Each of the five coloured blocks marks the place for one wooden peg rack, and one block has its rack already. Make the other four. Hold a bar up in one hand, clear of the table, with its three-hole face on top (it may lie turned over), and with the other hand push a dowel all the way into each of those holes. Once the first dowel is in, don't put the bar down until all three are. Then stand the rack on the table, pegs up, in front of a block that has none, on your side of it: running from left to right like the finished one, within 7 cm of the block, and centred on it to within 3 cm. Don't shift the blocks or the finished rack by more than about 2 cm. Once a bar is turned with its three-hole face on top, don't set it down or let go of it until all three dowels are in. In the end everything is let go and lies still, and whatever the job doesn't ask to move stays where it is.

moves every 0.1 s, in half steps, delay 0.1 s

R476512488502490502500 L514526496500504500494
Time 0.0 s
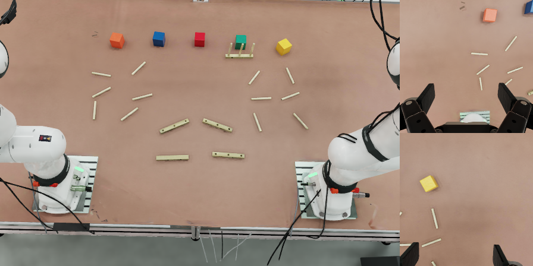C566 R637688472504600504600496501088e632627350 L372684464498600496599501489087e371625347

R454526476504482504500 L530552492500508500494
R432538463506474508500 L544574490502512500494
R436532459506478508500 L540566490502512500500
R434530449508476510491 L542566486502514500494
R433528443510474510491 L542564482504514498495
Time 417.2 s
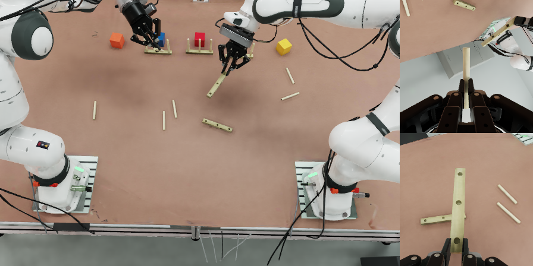C566 R527740420464577448417499555017e644652388 L466714427556537426581454538008e383641378

R514480534502544496490 L560484527464476510492
R512480534502546496490 L560484527462476510492
R510480530502542496490 L554490527466478510492
R512482526502540496490 L550496524468480510492
R512486524500536496490 L544502524472480510492
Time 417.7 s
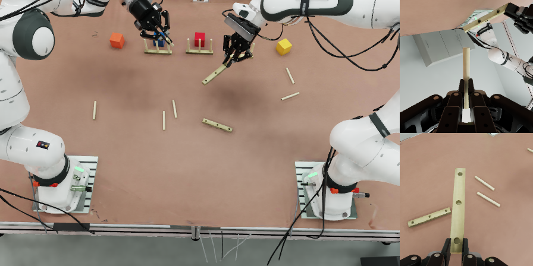C566 R528736428454578457431499573017e647648383 L477705428566522428574462556008e384642379

R512488522500532496490 L540508524474482510492
R510492518500528496490e486460456 L534516524478484510492
R508492514502524496490e484462458 L530520522480486512492
R508494514502522496490 L526524520482486512492
R510496514504522494490 L524524520482488512492
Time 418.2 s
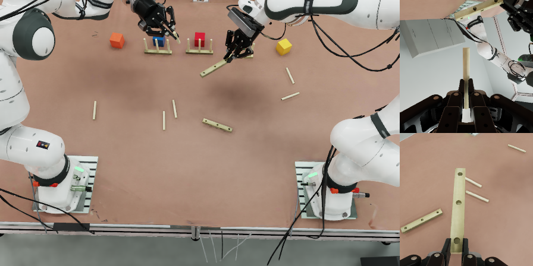C566 R529734431448577462441500581017e648645380 L483699429571514431569467564008e384642379

R510496514502522494490 L524524520482488512492
R510496512502520496490 L520526518484488512492
R510494510502518496490 L520526518486490512492
R510494510502518496490 L520526518486490512492
R508496508502516496490 L516528516488490512492
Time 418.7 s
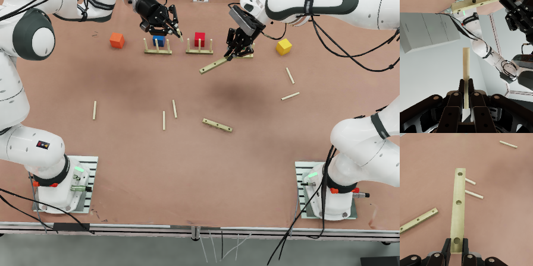C566 R529733433447578466446500584017e647643378 L486698429573511433567471568008e385642379

R508498506502514496490 L512530516488492512492
R506498504502512496490 L510534516490492512492
R506498502502512498490 L508534516492494512492
R506498504502512498490 L508532516492494512492
R506498502502510498490 L506532516492494512492
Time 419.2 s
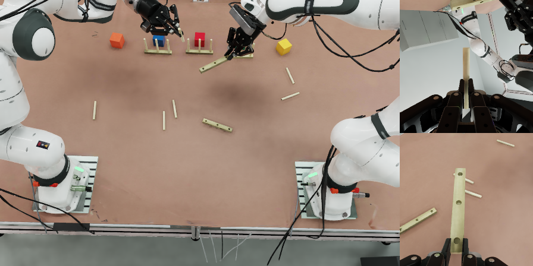C566 R529733433446578467448500585017e647643377 L487697430574509434566472570008e385642379

R508498502502510496490 L506532516492494512492
R506498502502510496490 L506532516492494512492
R506498502502510496490 L506532516492494512492
R506498502502510496490 L506532516492494512492
R506498502502510496490 L506530512492496510492
R506498502502510496490 L504524508494498506492
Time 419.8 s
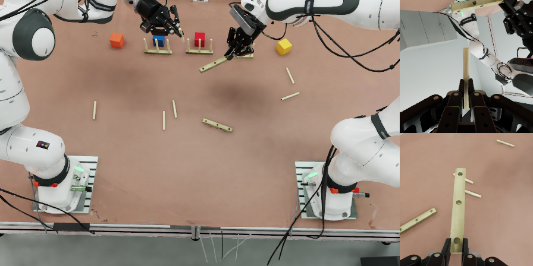C566 R529733433446578467448500585017e647642377 L487698430575510435565474571008e385642379

R508498502502508496490 L504516506
R508500502502506498490 L504512506
R504500502 L504508504
L504506504
L504506504
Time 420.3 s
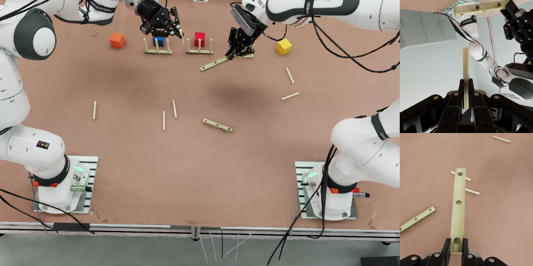C566 R530733434446579470451500587017e646640374 L487700431575510435565477572008e385643380

L504506504
R498498502 L504506504
L504506504
L504504504
L504504504
L502500504
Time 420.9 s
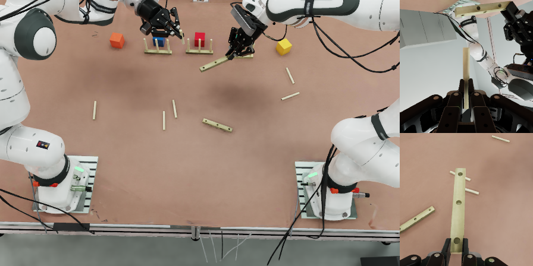C566 R530733434446579470452500588017e646640374 L487701431576510435565478573008e385643380

L502500504
L502498504
L502498504
L502498504
L502498504
L502498504
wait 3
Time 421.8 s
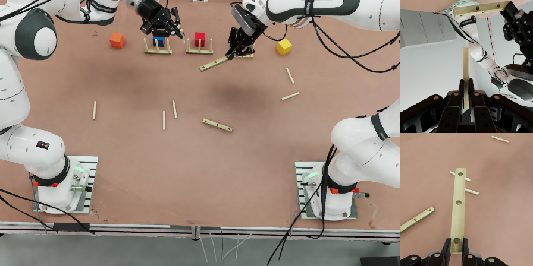C566 R530733434446579470452500588017e646640374 L488701432575510435565478572008e385643380

hold
hold
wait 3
L516504484
L534510470
L550514458
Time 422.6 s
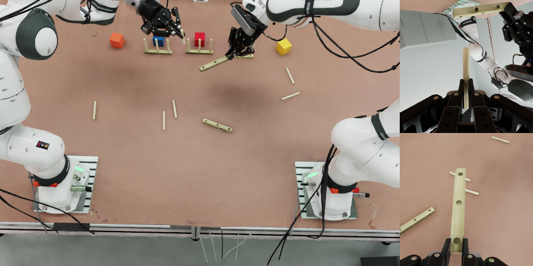C566 R530733434446579470452500588017e646640374 L488701431575510435566478572008e386643380

L560520453
L565520449
L563518449
L556518453
L548516456500494498492
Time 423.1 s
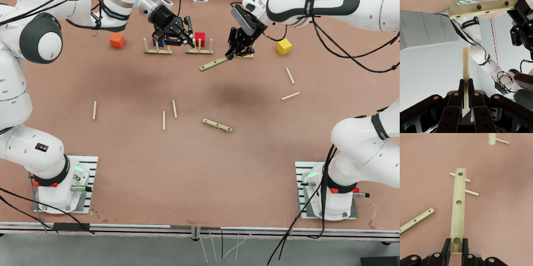C566 R530733434445578470452500588017e647640375 L499705423574512433567479571008e390643379

L532512468502494496492
L522514476502496496492
L514516482502496496492
L508520488502496494492
L506524490502496494492
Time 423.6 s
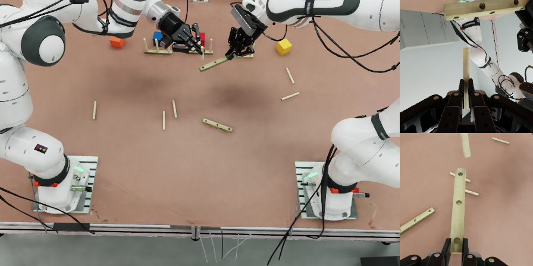C566 R530733434445578470452500588017e647640375 L505707419574512433568480571008e392644378

L504520492502496494492
L504520494502496494492
L504520494502496494492
L504518494504496494492
L504520492504496494492
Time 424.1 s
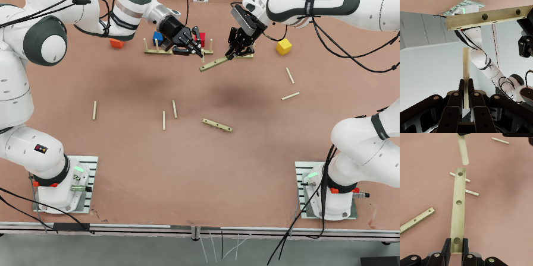C566 R530733434445578470452500588017e647640375 L506711418574512433567480571008e393645379

L504520492504496494492
L502520492502496494492
L502514492502496494492
L502510494502496494492
L502504494504496494492
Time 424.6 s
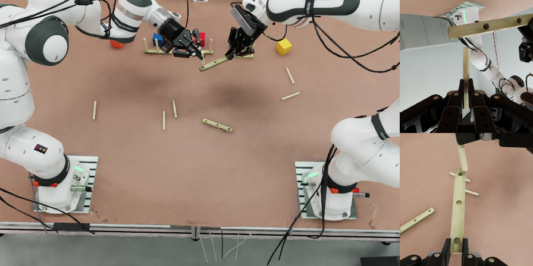C566 R530733434445578470452500588017e647640375 L506714418574511434567480571008e393645380

L502502494504496494492
L502502494504496494492
L502502494502496496492
L502500494502496496492
L502500494502496496492
L502500494502496496492
L502500494502496496492
L502500494502496496492
L502500492502496496492
L498500492
L496498494
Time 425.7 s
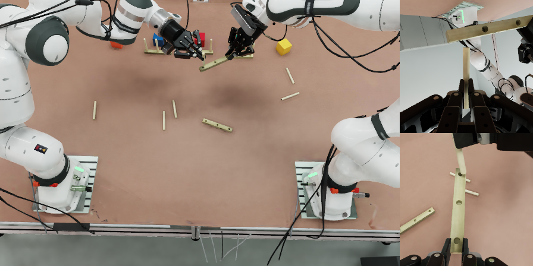C566 R530733434445578470452500588017e647640375 L507714418575511434566479572008e393646380

L494494498
L494492500
L494492500
L494492500
L494492500
L494492498
L494494498
L494496498
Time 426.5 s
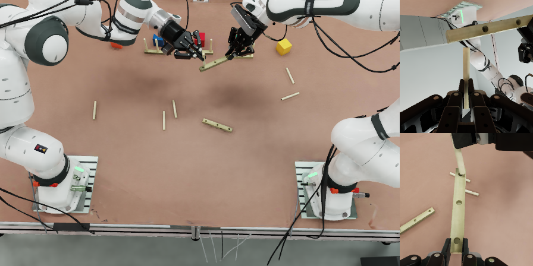C566 R530733434445578470452500588017e647640375 L507714418575511435566478572008e393645380

L496498498
hold
hold
hold
hold
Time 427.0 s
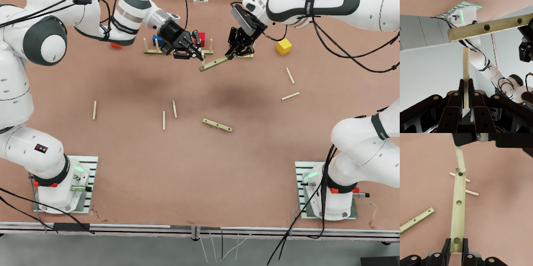C566 R530733434445578470452500588017e647640375 L506714418575511435565478572008e392645379

hold
L502506500
L502512498
L502512498
L502512498
L502510500
L502510502
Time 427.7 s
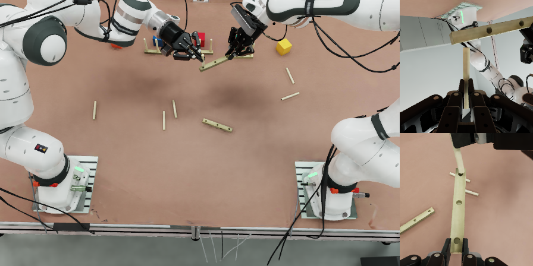C566 R530733434445578470452500588017e647640375 L506715417575511435565478572008e392645379

L504510502
L504510502
L504510502
L504510502
L504512504
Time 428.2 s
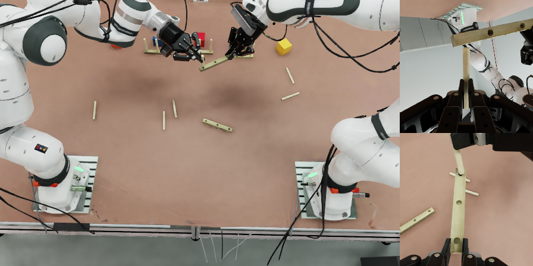C566 R530733434445578470452500588017e647640375 L506716417576511436565478573008e392645379

L504512504
L504512504
L504512504
L504512504
L504510504
L504506504
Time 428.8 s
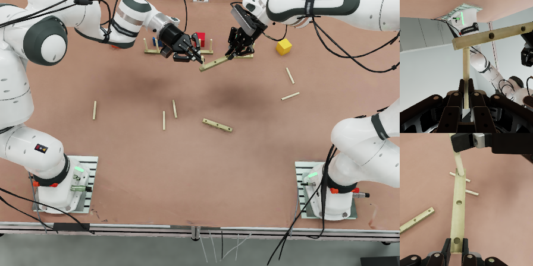C566 R530733434446578470452500587017e647640375 L506717417576511436565478573008e392645380

L504506504
L504504502
L502504502
hold
L500502500
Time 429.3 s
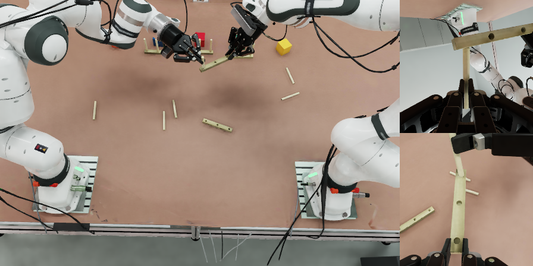C566 R530733434446579470451500587017e647640375 L506718417576510436565478573008e393645380

L500502498
hold
L500502496
L498504496
L498504494
L498504494
L498504492
L498504492
L498504492
L498504492
L498504492
L498504492
L496504492
L496502492
L496502494
L496502494
L496502494
L498502494
L498502494
L498500496
hold
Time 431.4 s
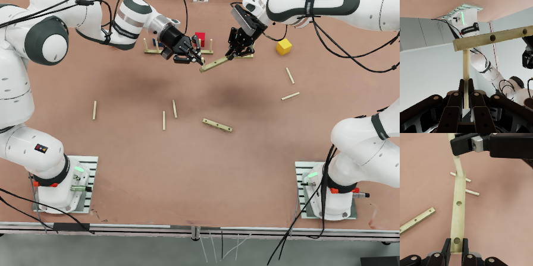C566 R530733433446578470452500587017e646640374 L506719416576510435565478573008e393646380

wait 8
L498498500496500502492
L500498504490500502492
L500498508482500504492
L500498512476502504492
L502498516470502504492
R502500506 L502498520468502502492
R504500506 L504500522468500500492
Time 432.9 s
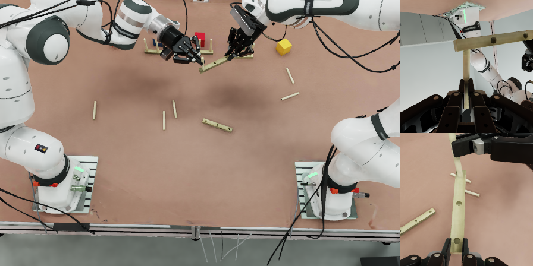C566 R530733433446578470451500587017e646640375 L506719416575508434566484574008e393647381

R504500506 L504500522466500500492
R504500506 L504500520474500500492
R504500506 L504498516480500498492
R504500504 L504494514486500498492
R504500504 L504494514488500498492
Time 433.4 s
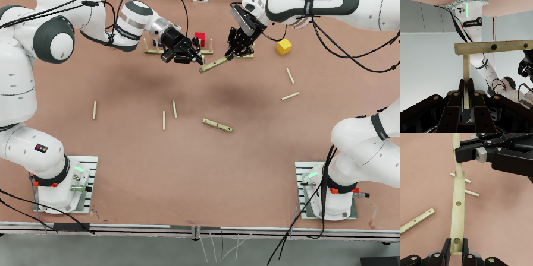C566 R530733433446578470451500587017e646640374 L506720418575502434566493575008e394651385

R504500504 L502494514488500498492
R504500502 L502496512488500498492
R504500502 L502498512490500498492
L502498512490500498492
L502498512490500498492
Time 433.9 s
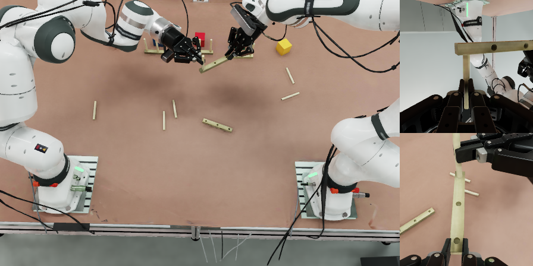C566 R530733434445578470452500588017e646640374 L506720418575501434566493575008e394651385

L502498512490500498492
L502498512490500498492
L502498510490500498492
L502498510490500498492
L502498510490498498492
L500498508492498498492
L500498506492498500492
L500498506494500500492
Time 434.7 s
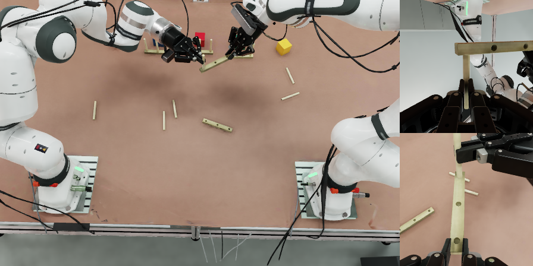C566 R530733434445578470452500588017e646640374 L507720419575500434566494575008e394652386

L500496506494500500492
L500496506494500500492
L500496506494500500492
L500496506494500500492
L500496506494500500492
L500496506
L500498506
L500498504
L500498504
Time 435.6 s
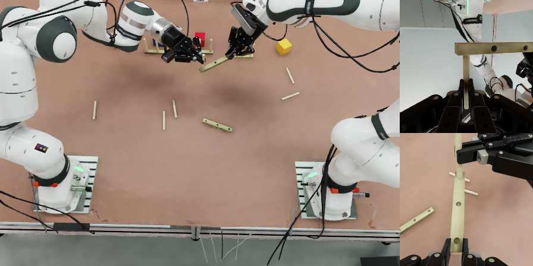C566 R530733434445578470452500588017e646640374 L507720419575498434566497575008e394653387

L500498504
L500498504
L500498504
L500498504
L500498504
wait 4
L500498502500498500516
L500498502500498500516
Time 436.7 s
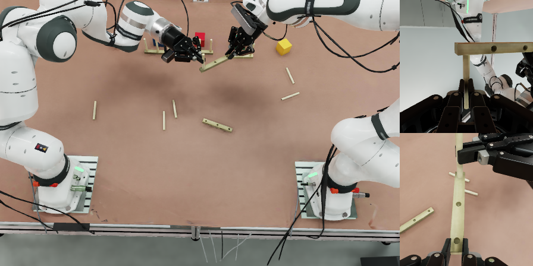C566 R530732434445578470452500588017e646640374 L507720420575498434566497575008e394653387

L500498502500498500516
L500498502500498500508
hold
L500498500
L478500520
L454500538
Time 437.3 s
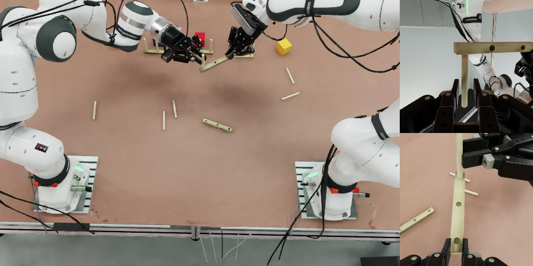C566 R530732434446578470452500588017e646640374 L506720420575498434566497575024e393653388

L456500538
L438502539
L428506535
L420510533502508502500
L416522523510510508500
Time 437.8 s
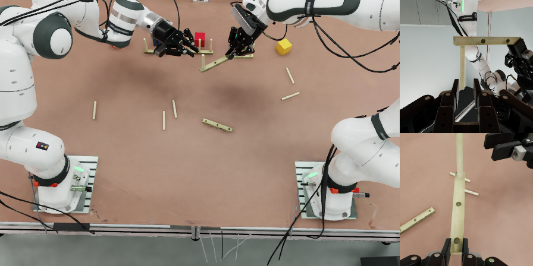C566 R530732434446578470452500588017e646640374 L497719428577496437563496577024e390653389

L418532513518514512500
L436544493530516518500
L452550474538520522500
L468556458546522524500
L478560450554522529500
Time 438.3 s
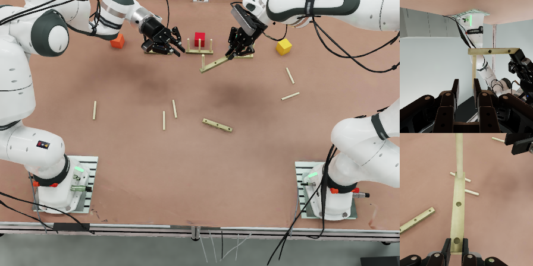C566 R530733434446578470452500587017e646640374 L485725431573508432568494573024e387653389

L483562446558520531500
L479562442558520531500
L471562438558520531505
L465562440556520531505
L461562442556520531506
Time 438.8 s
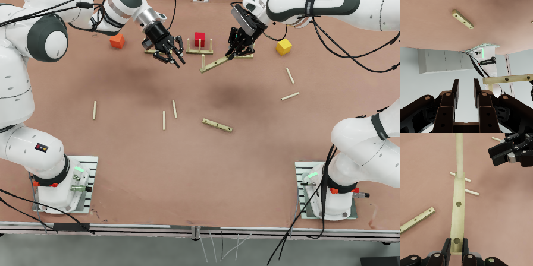C566 R530733434446578470452500588017e646640374 L486736424561541432577487562026e391646382

L459562442556522531500
L459562444556522531500
L457560446556522531500
L457558448556522531500
L455556448554522531500
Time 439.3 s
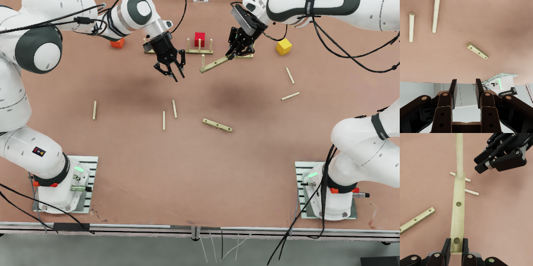C566 R530733434446578470452500588017e646640374 L484748416544570443586485549029e393638370

L454552450554522531500
L456550450554520531500
L458550452554520531500
L458548452552520531500
L464530464538516522500
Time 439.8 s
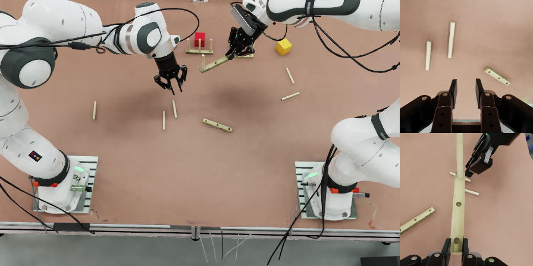C566 R530733434446578470452500588017e646640374 L480759408524590464593489534029e395633359

L466524468536514520505
L464522478534514518505
L466522480534512518505
L472512482526510514500
L474508482524510512500
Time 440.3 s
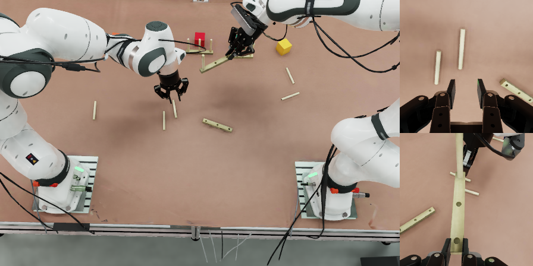C566 R530733434446578470452500588017e646640374 L478767403510598481596495526034e396632353

L474504486522510510500
L474504488522510510500
L474504488520508510500
L474504488520508510500
L476504490520508510500
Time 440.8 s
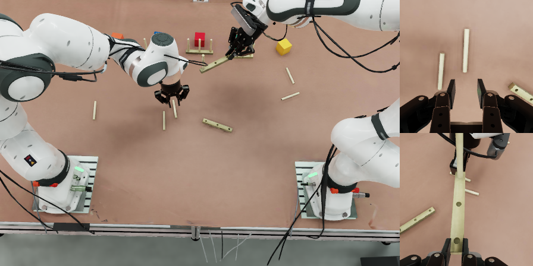C566 R530733434446578470452500588017e646640374 L477770400504599490597498522034e397631351

L476500492518508508500
L478496496514508506500
L480492500512506504500
L480490504510506502500
L480490504510504502500
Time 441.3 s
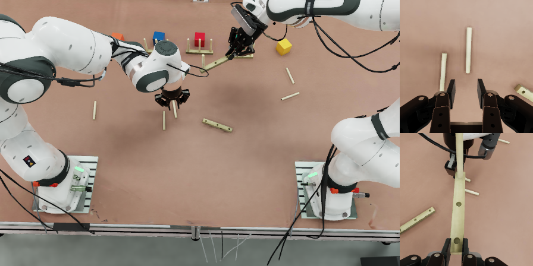C566 R530733434446578470452500588017e646640374 L477772398501600495598500520034e398631350

L480490502508504502500
L480490502508504502500
L480488502508504502500
L482488502508504502500
L482488502508506502500
L482488500508506502500
L482488500508506502500
L482488502508506502500
L480488502508504502500
L480488502508504502500
L480488502508504502500
L482488502508506502500
L482488502508506502500
L484488500506504502500
